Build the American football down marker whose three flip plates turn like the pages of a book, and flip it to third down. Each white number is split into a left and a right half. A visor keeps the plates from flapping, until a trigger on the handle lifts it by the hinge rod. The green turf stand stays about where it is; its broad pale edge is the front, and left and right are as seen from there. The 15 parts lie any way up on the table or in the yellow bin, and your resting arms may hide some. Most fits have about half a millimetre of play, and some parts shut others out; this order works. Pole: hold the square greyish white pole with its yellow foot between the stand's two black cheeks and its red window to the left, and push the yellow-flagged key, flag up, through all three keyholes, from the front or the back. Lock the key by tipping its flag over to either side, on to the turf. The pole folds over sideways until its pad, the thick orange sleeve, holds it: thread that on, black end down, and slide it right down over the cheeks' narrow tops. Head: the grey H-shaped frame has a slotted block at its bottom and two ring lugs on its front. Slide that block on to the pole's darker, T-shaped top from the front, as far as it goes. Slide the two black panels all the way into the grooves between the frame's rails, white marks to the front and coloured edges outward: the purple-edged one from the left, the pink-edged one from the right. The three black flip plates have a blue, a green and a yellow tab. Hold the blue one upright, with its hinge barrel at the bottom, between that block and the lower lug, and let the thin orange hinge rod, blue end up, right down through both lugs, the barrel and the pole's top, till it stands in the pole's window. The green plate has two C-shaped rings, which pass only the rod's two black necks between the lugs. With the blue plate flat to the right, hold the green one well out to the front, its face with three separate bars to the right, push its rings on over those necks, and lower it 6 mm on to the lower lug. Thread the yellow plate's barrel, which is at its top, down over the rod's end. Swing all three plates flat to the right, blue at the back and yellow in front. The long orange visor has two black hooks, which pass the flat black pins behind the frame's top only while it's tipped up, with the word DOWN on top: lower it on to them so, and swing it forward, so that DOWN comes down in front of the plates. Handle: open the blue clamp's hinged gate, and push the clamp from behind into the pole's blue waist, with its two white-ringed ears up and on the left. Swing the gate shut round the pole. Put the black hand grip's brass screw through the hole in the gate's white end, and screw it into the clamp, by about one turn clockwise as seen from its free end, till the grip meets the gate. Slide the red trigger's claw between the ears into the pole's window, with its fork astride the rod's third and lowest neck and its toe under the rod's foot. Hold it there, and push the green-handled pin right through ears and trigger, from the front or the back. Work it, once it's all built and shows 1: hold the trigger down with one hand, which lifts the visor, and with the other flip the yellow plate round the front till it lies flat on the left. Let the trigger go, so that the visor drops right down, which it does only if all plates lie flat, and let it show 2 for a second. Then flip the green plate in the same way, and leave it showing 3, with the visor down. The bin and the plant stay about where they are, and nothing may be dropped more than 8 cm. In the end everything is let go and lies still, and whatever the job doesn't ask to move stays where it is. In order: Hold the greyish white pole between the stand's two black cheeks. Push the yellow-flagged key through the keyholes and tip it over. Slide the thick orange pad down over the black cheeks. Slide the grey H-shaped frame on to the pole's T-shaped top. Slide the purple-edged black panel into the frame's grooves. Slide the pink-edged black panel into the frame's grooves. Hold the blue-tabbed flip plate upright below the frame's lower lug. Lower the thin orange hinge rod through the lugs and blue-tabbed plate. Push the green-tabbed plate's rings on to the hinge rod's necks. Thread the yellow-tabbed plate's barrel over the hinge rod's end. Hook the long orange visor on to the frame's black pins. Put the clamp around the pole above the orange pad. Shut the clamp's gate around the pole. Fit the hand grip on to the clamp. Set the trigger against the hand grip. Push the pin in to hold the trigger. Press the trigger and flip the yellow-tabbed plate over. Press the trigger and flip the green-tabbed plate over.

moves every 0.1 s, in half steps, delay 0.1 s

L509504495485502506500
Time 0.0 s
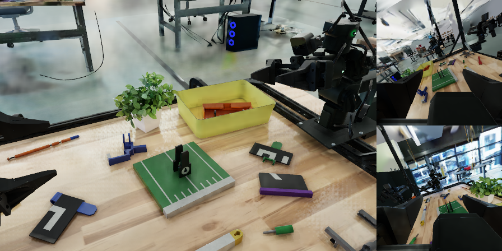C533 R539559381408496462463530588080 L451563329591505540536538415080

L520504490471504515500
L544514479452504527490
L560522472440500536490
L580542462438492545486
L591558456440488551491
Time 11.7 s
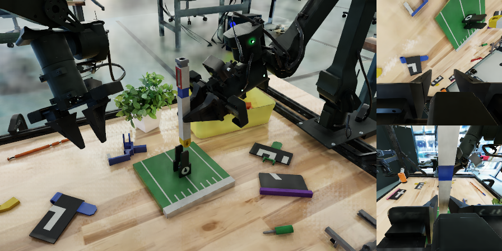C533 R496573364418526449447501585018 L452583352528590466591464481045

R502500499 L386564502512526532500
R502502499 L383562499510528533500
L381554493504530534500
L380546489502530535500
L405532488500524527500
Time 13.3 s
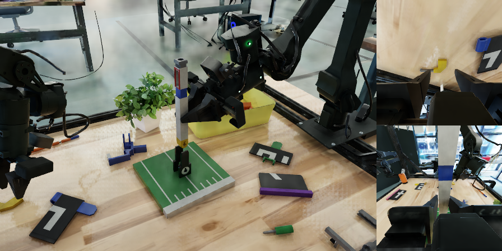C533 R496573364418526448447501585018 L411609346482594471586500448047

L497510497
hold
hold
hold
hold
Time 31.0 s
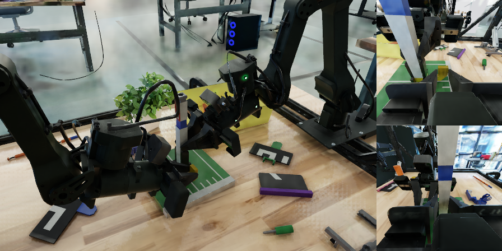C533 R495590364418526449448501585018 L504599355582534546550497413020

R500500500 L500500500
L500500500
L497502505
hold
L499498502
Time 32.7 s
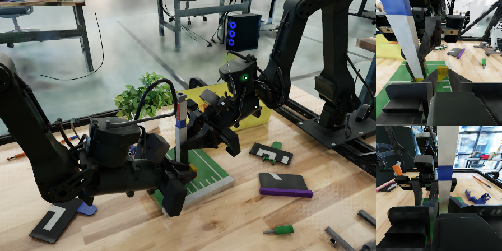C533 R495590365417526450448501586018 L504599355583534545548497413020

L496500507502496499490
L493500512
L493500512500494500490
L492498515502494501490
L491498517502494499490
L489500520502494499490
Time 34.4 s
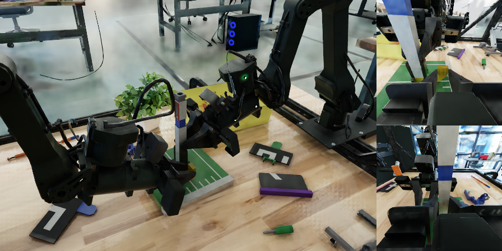C533 R495590365417526451449500586018 L503599356583533544548497412020

L489498520502494499490
L490496522502492499490
R503502497 L500500500500500500490
R503500495 L500500500
R503502495 L495500510
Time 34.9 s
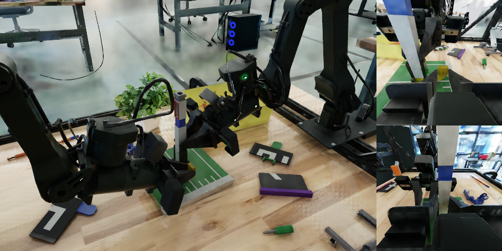C533 R495590365417526451450500586018 L503599356583533544548497412020

R503502495 L496500507
R503500497 L496500507
R503500497 L496500507
R501502498 L499500504500494500490
R500500500 L501498502500494500490
R498498501 L502500499502494501490
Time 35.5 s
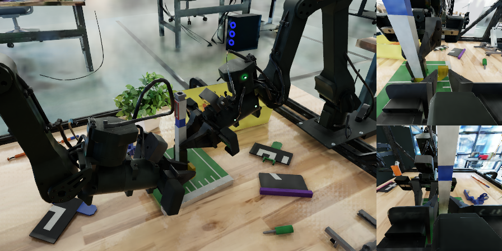C533 R495590365417526451449500586018 L503599356583533546549497413020

R497498503501498498490 L503500497502494501490
R497498503 L505496496502494501490
L506496492
L504498493
L503498497
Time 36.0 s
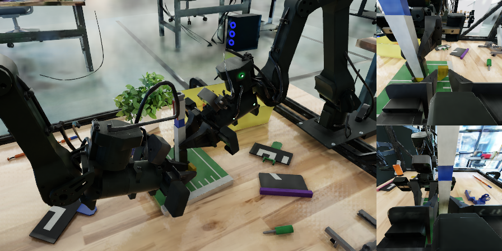C533 R495590365418528449447500585018 L503600356580533550553500415020

hold
L503496497
L503496497
L503498497
hold
hold
R499502502 L500498500
R499502502 L501500502
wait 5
L499500504
L496500507
L494500508
L493500512
L493502510
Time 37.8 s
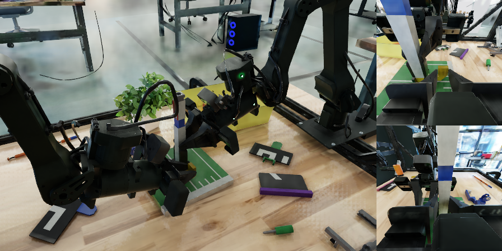C533 R495590365419528449447500585018 L503600356581533549552499415020

L500500500
L500500500500500500490
hold
hold
L497502503
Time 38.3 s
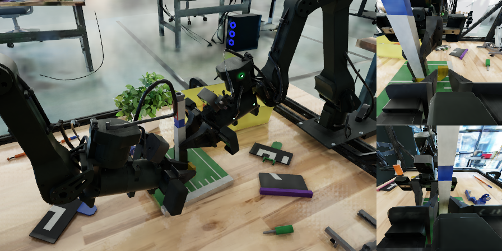C533 R495590365418528449447501585018 L503600357581533548551498414020

L497502503
L497500505
L494502508
L492502509
L491500511
L491500513
L491500513
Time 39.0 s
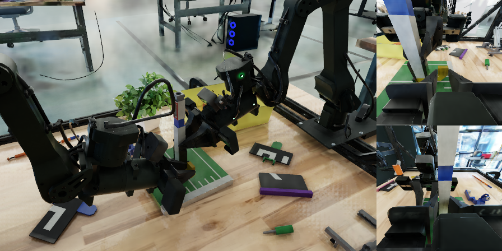C533 R494590365418528450448500585018 L503600357582533546550498413020

L500500500500500500490
L500500500
hold
L497500503
hold
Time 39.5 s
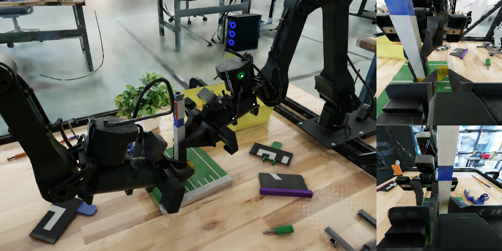C533 R494590366418528450448500585018 L502600358582533547550498413020

hold
R499502498 L499502502502500501490
L499502502505498503490
R501500498 L499500504
L499500502500500500490
R501500498 L497500503
L501502502502500501490
R501500496 L501502502501500502490
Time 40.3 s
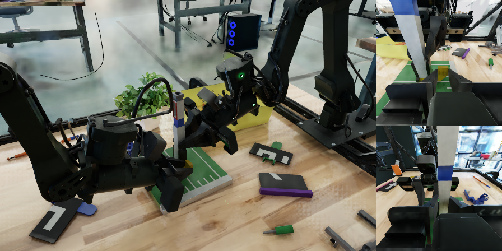C533 R494590366418528450448500586018 L502600359581533548551500414020

R501502498 L499500502498500499490
R503500495 L498500501500502500490
R503502495 L498502501
R503502497 L499502502
R503502495 L499502502498500499490
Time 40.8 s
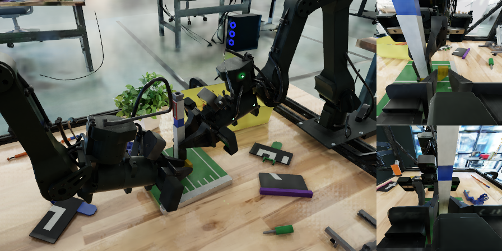C533 R494590366417527451449500586018 L501600359581533548551500414020

R503502497
R503502495
R503500495
R503500495
R503500495
R503500495
R503500495
R503500495
R503500495
R501500496
R503502497
R501500496
R503500495
R503500495
R503500495
R503500495
R503500495
R503500495
R501500498
R498500501 L500500500
R498500501
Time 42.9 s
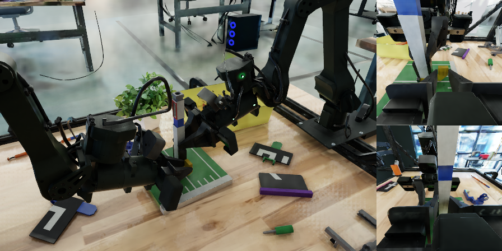C533 R494590366417527451449500586018 L501600359582533547550499414020

R499500502
hold
hold
hold
hold
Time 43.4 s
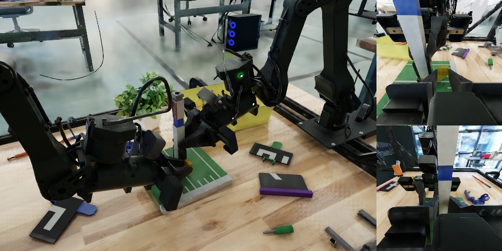C533 R494590366418527450448501585018 L501600359582533547550499414020

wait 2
L497500497500500500508
L494502495
L490504495
L490504495
L488506495
L490508493
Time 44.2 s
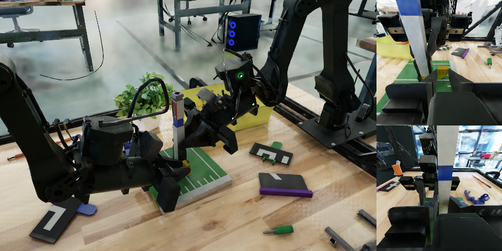C533 R494590366418527449448501585018 L500600358582532548550499414020

L490508495
L490508495
L490510493
L490514493
L490516495
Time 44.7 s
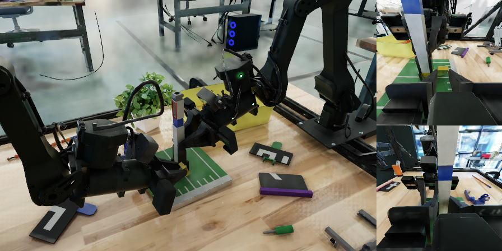C533 R494590366418527449448501585018 L498600357582531548551499414020

L491514497
L492514494
L492516494
L492518494
L492522494
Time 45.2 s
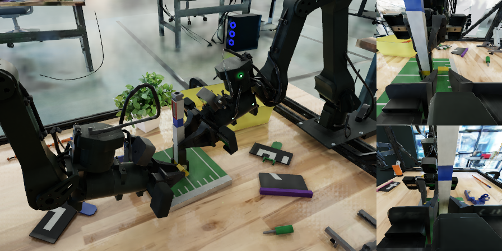C533 R494590366418527449448501585018 L498601357583530548551499414020

L493522496
L493522498
L493524496
L493524496498500507500
L500500500500500500500
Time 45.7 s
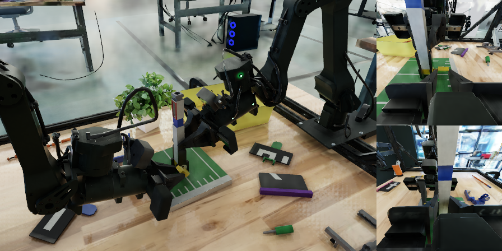C533 R494590366418527449448501585018 L497602357583528548551499414020

hold
hold
hold
hold
L501502498500502500490
L501504498
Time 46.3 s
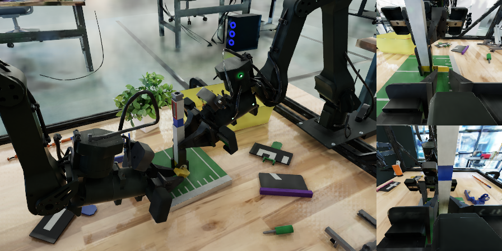C533 R494590366418527450448501585018 L497603356582530548551499414020

L501502498500500500514
L501500498500500500511
L501500498500500500508
L501502496
L503504495
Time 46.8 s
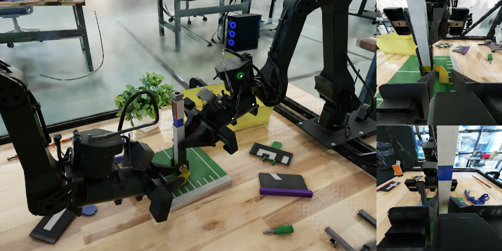C533 R494590366418527450448501585018 L497603357582530549552499414030

hold
L481498487
L464490477
L457488473499502502500
L460488476
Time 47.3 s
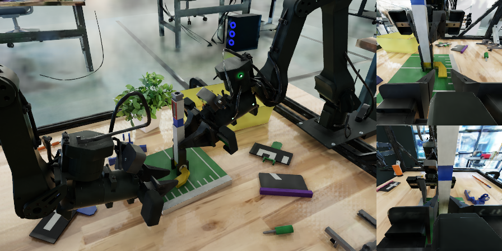C533 R494590366418527450448501585018 L491602353582530548551499414030

L477494486
L494498493
hold
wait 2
L496480478488502508507
L493458456476506517507
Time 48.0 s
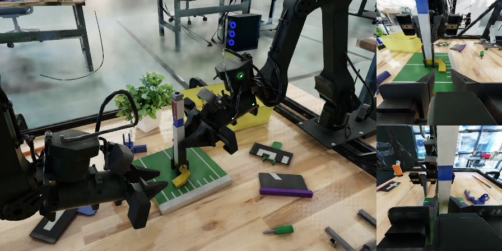C533 R494590366418527450448501585018 L489598351582532547550498414032

L494474416458516533512
L496494387446522543509
L504516365441526549511
L510534364440526551507
L506536358441524555509
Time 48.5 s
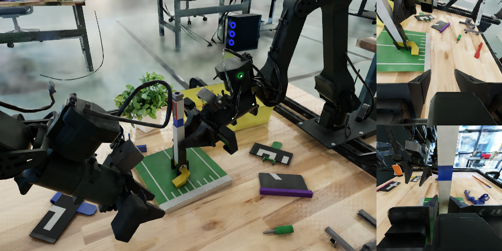C533 R494590366418527450448501585018 L489597327569570515541478412047

L496534357444522558506
L481526358448516563508
L471520358449512567506
L462506363454506572508
L454498365459504573505
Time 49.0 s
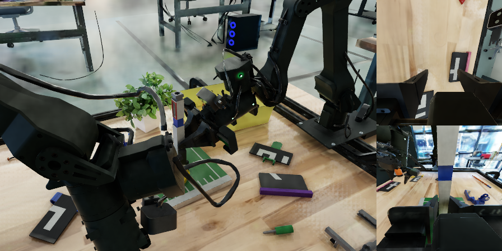C533 R494590366418527450448501585018 L486604292523592469548461421059

L446484374466500577507
L441476378471498579505
L440464386481494578508
L440458395488492579505
L452462422493494560505
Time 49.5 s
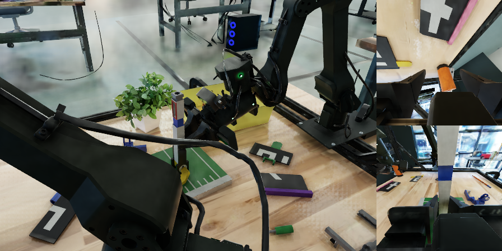C533 R494590366418527450448501585018 L472597259462575446572487431071

L465472446496496545500
L486486475498498521500
L497496490500498506500
hold
hold
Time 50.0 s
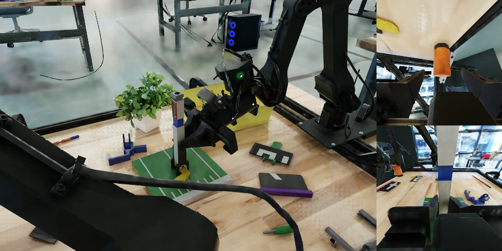C533 R494590366418527450448501585018 L468594252450565443575500433073

hold
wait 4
L488514489499496502500
L477526478499492502500
L474532470499490502500
L474528470499490502500
